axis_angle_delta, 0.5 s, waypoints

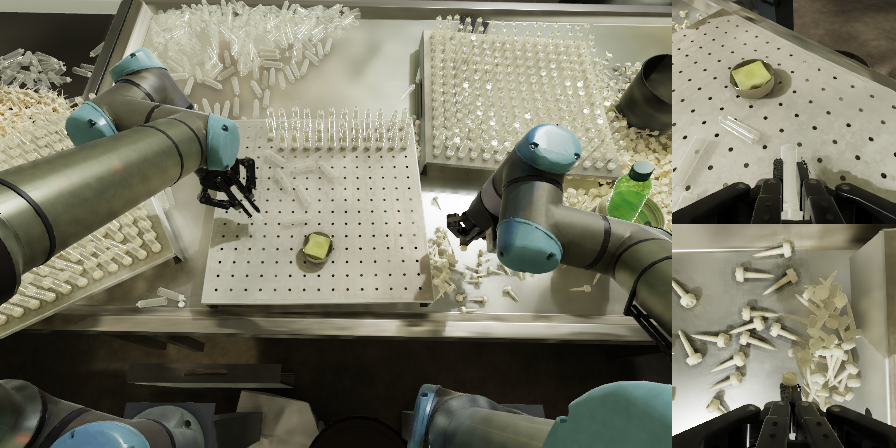R 392 -269 52, -1 6 -100, 7 100 6, 3. L 435 176 97, -41 -48 -77, -69 72 -9, 13. Camera 86 6 767, 43 -1 -90, 1 -100 1

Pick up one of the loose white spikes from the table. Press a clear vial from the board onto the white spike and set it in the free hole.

right position: 2.5 9.1 5.2; rotation: 0.35 0.19 -0.92 43.4; gripper: 0.0
left position: -0.2 -10.2 6.5; rotation: 0.12 -0.98 0.16 41.7; gripper: 0.0
